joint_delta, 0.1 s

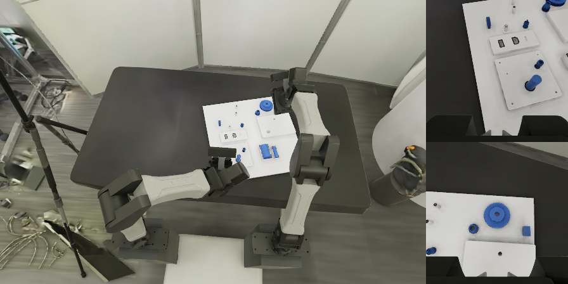R joints -3 121 106 -43 -9 -17, 499 -261 105, 52 13 -85, 27 -96 2, 28. L joints -62 96 58 -25 -38 -51, 231 -30 59, 71 -3 -71, -4 -100 1, 15. Camera -95 -15 934, 47 2 -88, 5 -100 0

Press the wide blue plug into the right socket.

R470560568516468484499 L493510495504492492499
